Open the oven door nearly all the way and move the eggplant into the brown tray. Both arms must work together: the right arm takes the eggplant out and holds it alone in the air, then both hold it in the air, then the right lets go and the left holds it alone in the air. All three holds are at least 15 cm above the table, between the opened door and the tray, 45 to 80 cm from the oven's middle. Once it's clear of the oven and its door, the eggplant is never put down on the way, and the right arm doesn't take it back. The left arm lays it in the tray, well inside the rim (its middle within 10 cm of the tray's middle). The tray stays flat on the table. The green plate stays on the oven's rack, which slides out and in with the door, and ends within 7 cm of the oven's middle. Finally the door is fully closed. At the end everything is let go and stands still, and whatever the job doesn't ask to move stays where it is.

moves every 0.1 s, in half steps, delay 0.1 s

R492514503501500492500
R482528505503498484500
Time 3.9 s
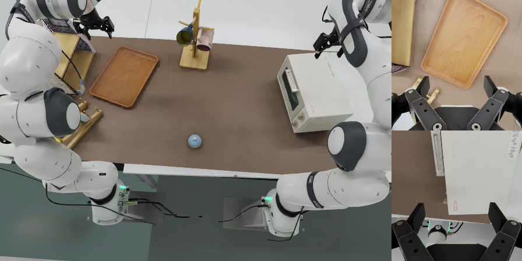C567 R630679400501600491600499507087e609631291 L399695440500600510600500507088e398633313

R463562511505498462500
R443590512510496443500
R424612509513496429495
R416622502515494423495
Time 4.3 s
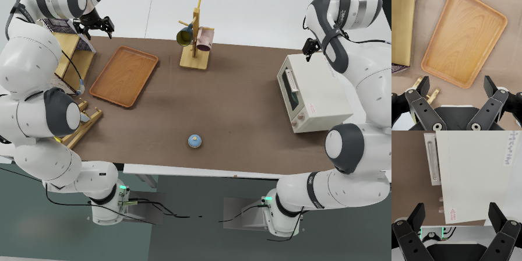C567 R625688405520598493598481507087e607631291 L399695440500600510600500507088e398633313

R420622497517492421493
R428620499517492421500
R436618506517492423500
R441618520515492425500
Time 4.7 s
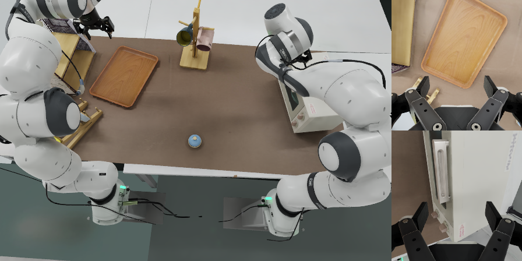C567 R611707405558581500581442508080e602632293 L399695440500600510600500507088e398633313

R470610524514494433500
R494598524510496441500
R517568521507498457500
R529542516506498470500
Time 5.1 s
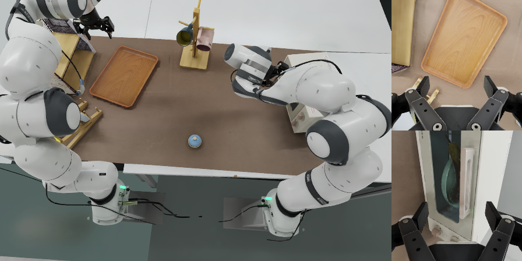C567 R605725407582557507556418507080e597635305 L399695440500600510600500507088e398633313

R523510511507498482500
R514490505505498490500
R508482501506500494500
R508482501506500494500
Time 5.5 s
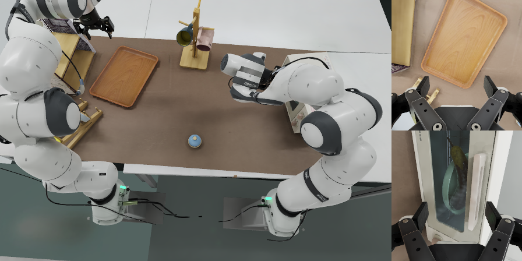C567 R607730409587549507549413506080e596638312 L399695440500600510600500507088e398633313

R506482502506500496500
R506482502504498496500
R504486500
R502488498
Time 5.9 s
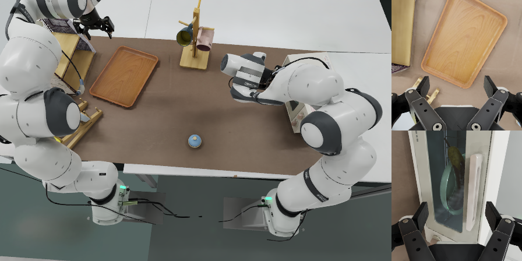C567 R608729409587548508548412505080e596638312 L399695440500600510600500507088e398633313

R502490498
R500494496
R500496496
R500500496
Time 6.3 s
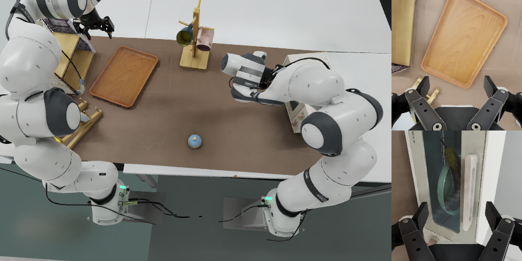C567 R608728409588547508547412505080e596638311 L399695440500600510600500507088e398633313

R500502496
R502502496
R502502498
hold
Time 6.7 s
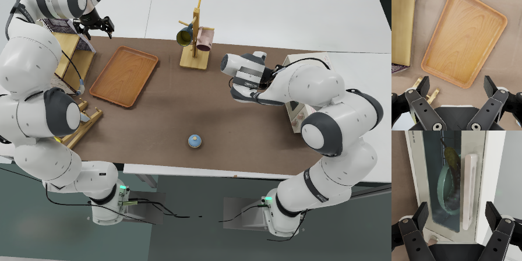C567 R608728409588547508547412505080e596638311 L399695440500600510600500507088e398633313

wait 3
R504502502
R508504501
R518510503
R526516504
R534520506
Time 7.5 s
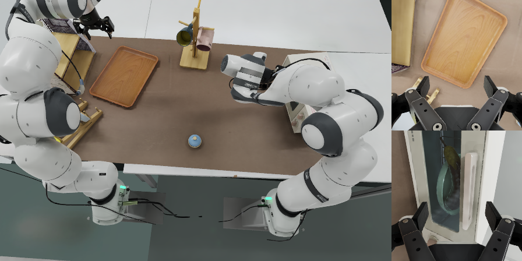C567 R609728408588546509546411505080e597638311 L399695440500600510600500507088e398633313

R539524507
R533520508
R526516506
R516512507502500504460
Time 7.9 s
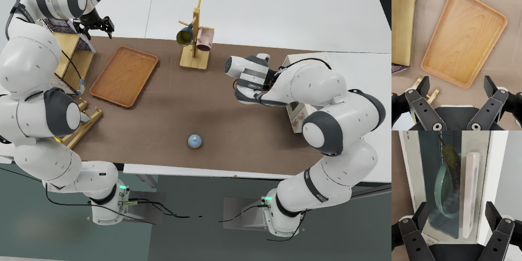C567 R613731409588546508546411506080e597638311 L399695440500600510600500507088e398633313

R510508505504500504460
R506506506504500502460
R506506506502500502463
R504506506502500502478
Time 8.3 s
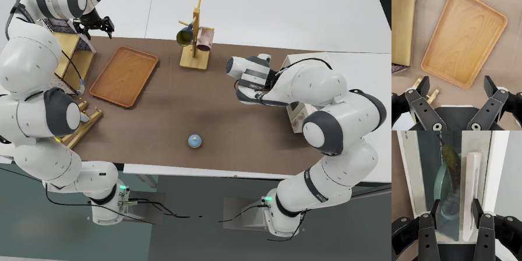C567 R615731409588546508546411505043e598638311 L399695440500600510600500507088e398633313

R502510504502500504489
R500520504
R500522504
R494522502
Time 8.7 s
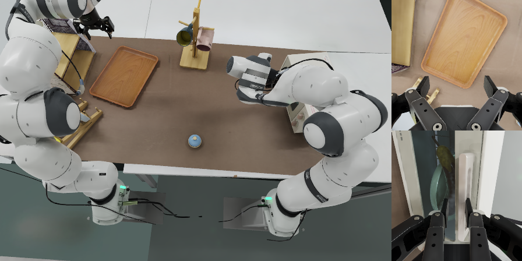C567 R615729409589545509545411504026e598637310 L399695440500600510600500507088e398633313

R486524501
R468530498500500500500
R450536497500500498500
R429546495499500492500
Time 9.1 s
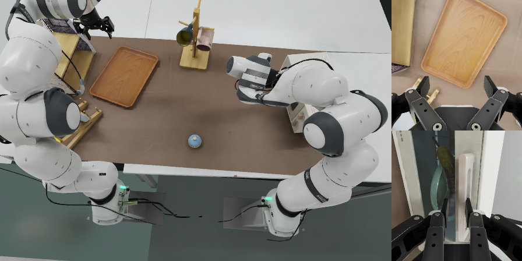C567 R614729409589545510545411504026e597638311 L399695440500600510600500507088e398633313

R417554493499502486500
R415564494499504480500
R418570497499506478500
R426576499498508476500
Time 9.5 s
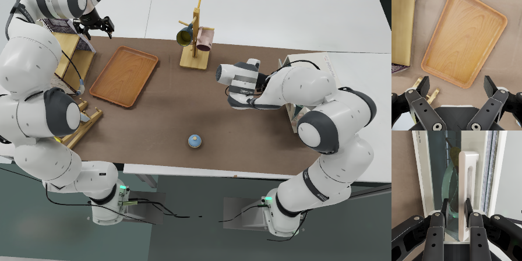C567 R604734407591540513540408504026e594640315 L399695440500600510600500507088e398633313

R434580502498508476500
R442586504499510478500
R448588503499510480500
R454586505497510488500
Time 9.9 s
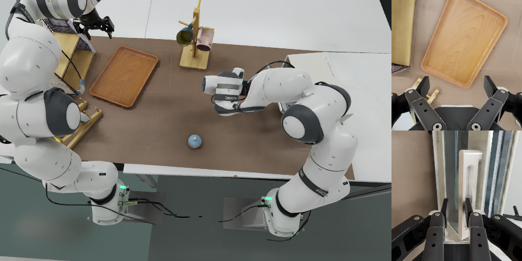C567 R593743406594531513531405503026e587648324 L399695440500600510600500507088e398633313

R460582507498508494500
R460572507496508506500
R460562507497510514500
R452542503497510520500
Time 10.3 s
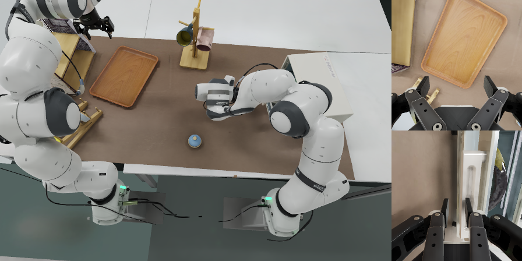C567 R586756406594531513531405504026e582656332 L399695440500600510600500507088e398633313

R444526500497510520500
R448488495497508516500
R455458493497508512500
R487428485495508514513
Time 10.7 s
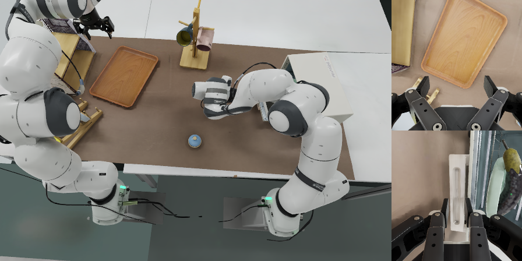C567 R580760406591539512539408504026e581657332 L399695440500600510600500507088e398633313

R520400475493506518513
R554384464492506527528
R579380453492502533517
R577396451494500528522
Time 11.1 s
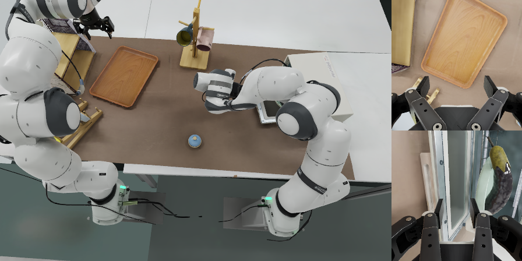C567 R581751405587549509549413503046e586650326 L399695440500600510600500507088e398633313

R565416450495500520509
R535448458495498510506
R512474467494498504500
R499490478494498502500
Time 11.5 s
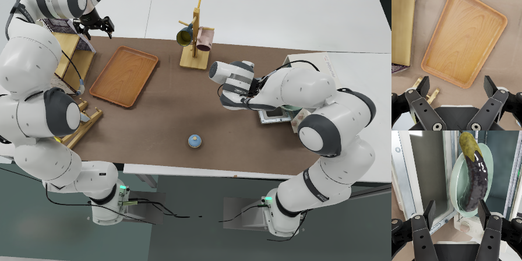C567 R591739401581558509558419503062e594638311 L399695440500600510600500507088e398633313

R493496486494500502500
R493492490494502502500
R493488492494502502500
R496486494
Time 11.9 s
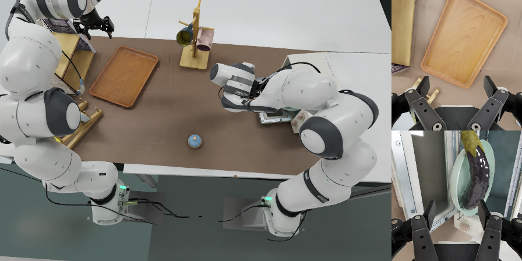C567 R591740399580559509558419505062e594638310 L399695440500600510600500507088e398633313

R498486496
R500486498
R500490498
R500494500
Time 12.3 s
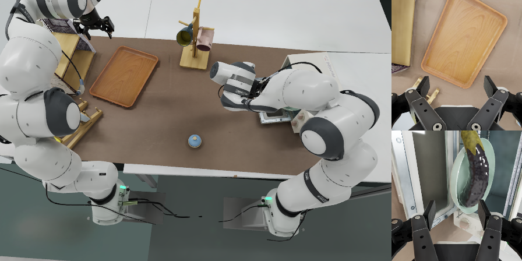C567 R590738399580560508559420506062e594637309 L399695440500600510600500507088e398633313

hold
hold
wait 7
R512502501500502506500
R524502502501504512500
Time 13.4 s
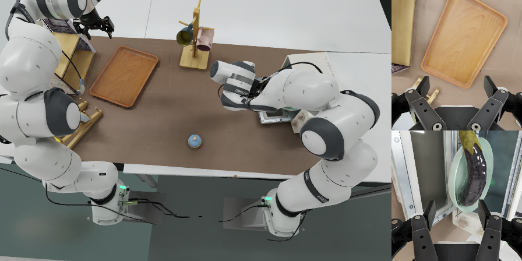C567 R591738399580559508559419506062e595637309 L399695440500600510600500507088e398633313

R556500504504506526495
R585496506507508540495
R602496503509508545492
R608496495511508545500
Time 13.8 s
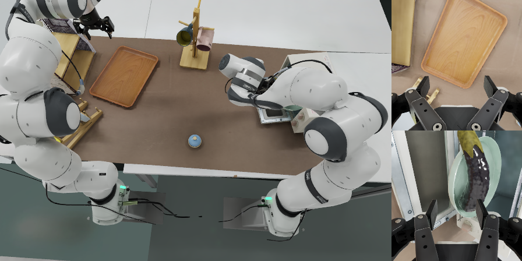C567 R597739401572569504569428503057e597636306 L399695440500600510600500507088e398633313

R585506488510506535500
R563520484510504527500
R537532486507500516500
R523538486505498510500
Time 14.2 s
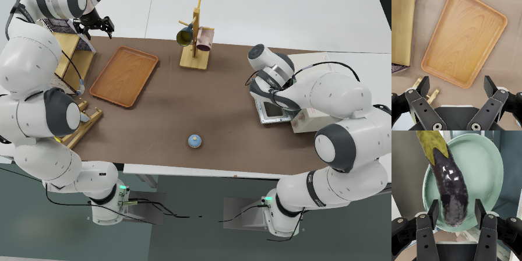C567 R611740402558581503581442497053e602632297 L399695440500600510600500507088e398633313

R513534489504498506500
R512526493
R508516495
R508510497
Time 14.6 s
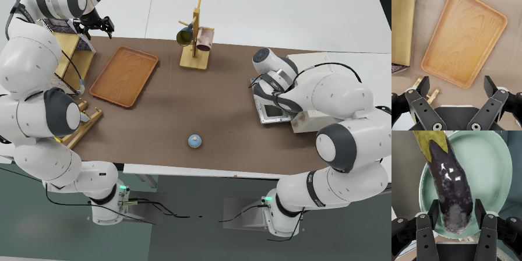C567 R613744401556583504583444497053e603632297 L399695440500600510600500507088e398633313

R506508500
R506506500
R506506500504498500460
R506506500504498500460
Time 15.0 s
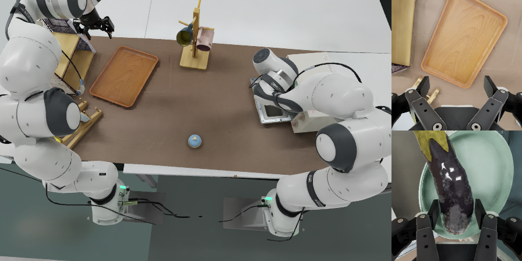C567 R613745400555583504583445497053e603632297 L399695440500600510600500507088e398633313

R506504500504498500460
R506504500504498500460
R506502500502500498460
R504502500502500498460
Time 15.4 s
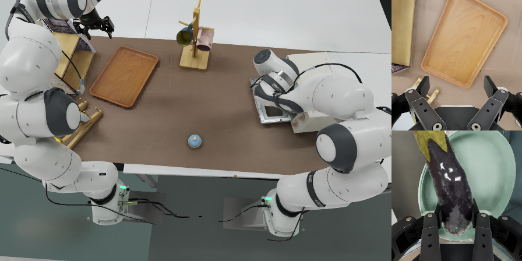C567 R613745401555584505584445497040e603632296 L399695440500600510600500507088e398633313

R504502498502500498460
hold
hold
hold
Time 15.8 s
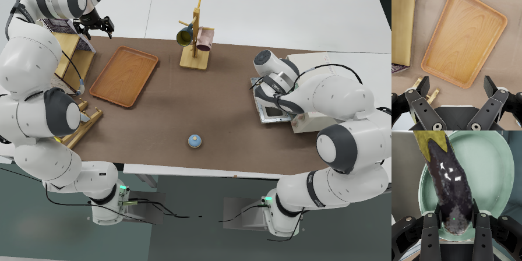C567 R614745401555583506583445496040e603632296 L399695440500600510600500507088e398633313

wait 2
R500492500 L516500499500500498500
R498484500 L530500496500498494500
R496458502 L570502491497496488500
R494434504 L605502485497494480500
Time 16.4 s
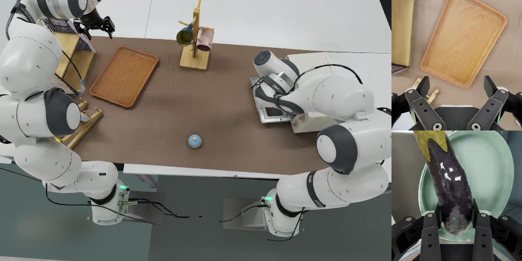C567 R614745401556583506583445496040e603632295 L400695440500600510600499507088e398633313

R476408504496502506490 L635502481494492476495
R456388503495500510490 L645504476494492474495
R418384501493500522490 L647504474492492474493
R390388499494500530490 L646506472492492474500
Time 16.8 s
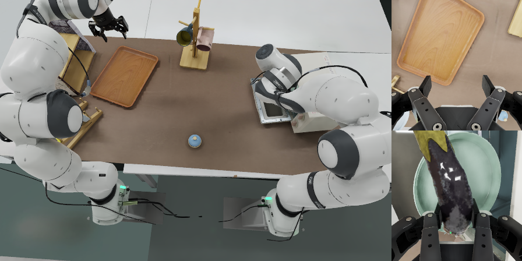C567 R612736401554584506584446495040e602631292 L419695439511599508599489510083e400633313

R356410506491502541490 L645506474492490472500
R334430511489502549490 L645506476492490472500
R317450520488502555490 L643506480494490472500
R307464527488500559490 L645508482494490472500
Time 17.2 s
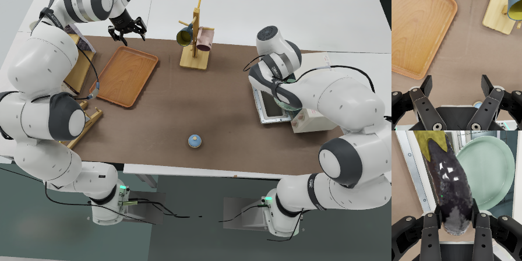C567 R593725401536593504593464492040e602631288 L440695435523597505596477513081e402633313

R302474533486500561490 L645510484494490472494
R298480538484500561490 L647510484494490472494
R294480542484498563490 L647510486494488472492
R293480546486498565490 L647508486494488472500
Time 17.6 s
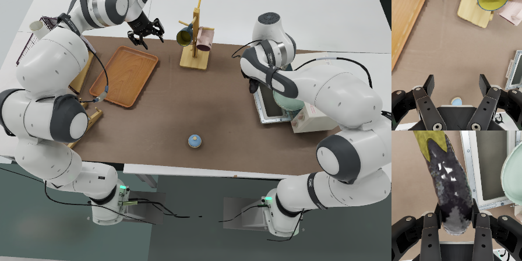C567 R567721403508600501599492490040e601632292 L462696432535594503592465517075e404634314

R291478546488498565490 L645508484494488472500
R290476544488496565490 L645508484494490472500
R292472542490496565490 L641506485494490474500
R296470540490496565490 L639506485494490474500
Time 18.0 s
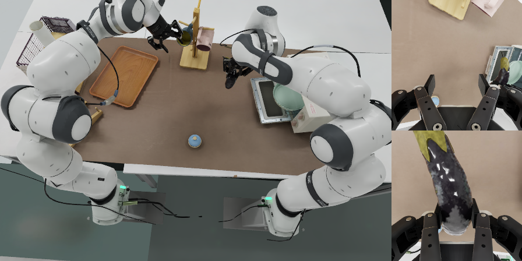C567 R539720408478597497597522486040e599634301 L483696429547588503586454521073e407634315

R332472535493496553490 L611506489495492478495
R366474529495494542490 L588504494495492482495
R407474520496494530490 L552502499495494488500
R435474514497492522490 L528500504497494492500
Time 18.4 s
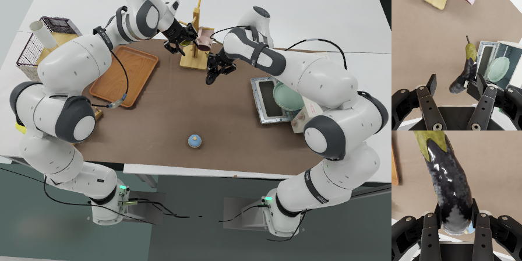C567 R519719412457590495589542484040e597637308 L499697426554584502581447524068e409635317

R453472509499492516490 L516496505498496494500
R458472507499492514490 L514496505498496494500
R460474507499492514490 L514496503498496494500
R460476505499492512490 L514496503498496494500
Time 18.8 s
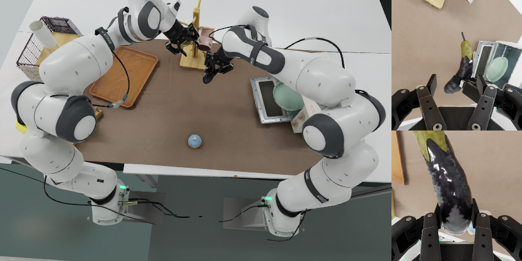C567 R517719413454589495588544483040e597637310 L500697426555583502580446525068e409636318

R468482504499492510490 L512498503498496496500
R480488503496494506490 L510500503
R492496503496496504490 L508500501
L506500502
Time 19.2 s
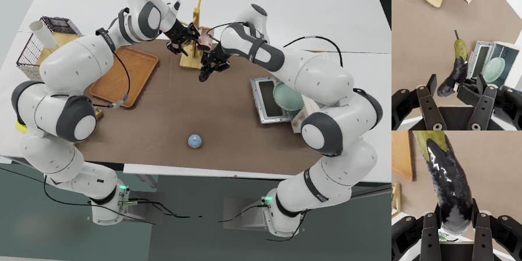C567 R512716413451587494586548486040e596638311 L501697427556582503579445527068e409636318

L502498502
R504500496 L500496502
R502498494 L500496502
R502498494
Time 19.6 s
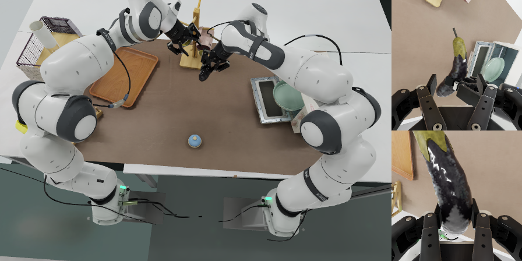C567 R512716414450586492586549486040e596639313 L502697427557582503579445527068e409636318

R502498496
R504498496
R504498498
R504498498
R504498498
R504498496 L508510499
R504498496 L516520501502502500500
R504498496 L538546501502504500500
R504498496 L555566506504506500500
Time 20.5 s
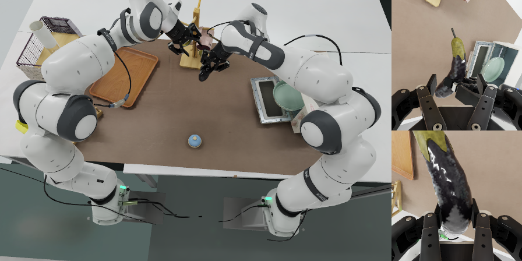C567 R512716414450586492586549486040e596639313 L503698427557582502579445527068e410636319

R504500496 L563578506506506500494
R504500496 L561582508506506502494
R504502498 L545568507506506502494
R502504498 L530552506506504502500
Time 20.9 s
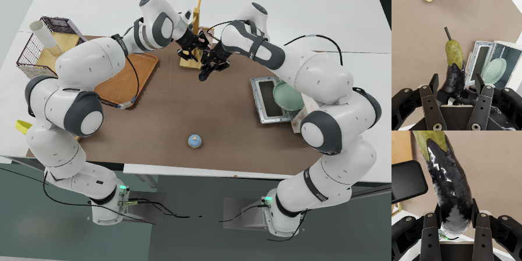C567 R512716414450586492586549487040e596638312 L513709427558582501578444526062e413639324

R502504498 L513530507506504504500
L502514506508504503500
L496504506508504503500
L496500504508504503500
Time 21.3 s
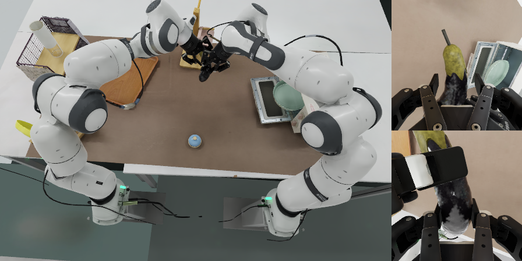C567 R512716413450586492586549486040e597638312 L516714427558581501578444527062e415641327

L496500504508504503460
L496502504508504503460
L494502504508504503460
L494504502506504504460
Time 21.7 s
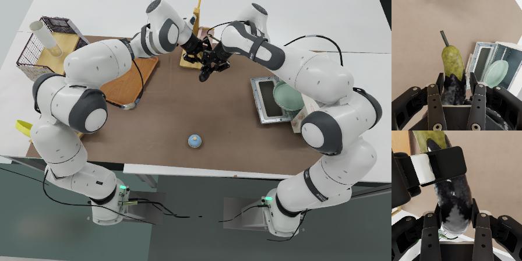C567 R513716413450586492586549486040e597638312 L517714428558581502578443526039e415641327

R496500500 L496502500504504502467
R494500498 L494502500504502502469
R494500498 L494502500502502502469
R496500498 L494502500502500502469
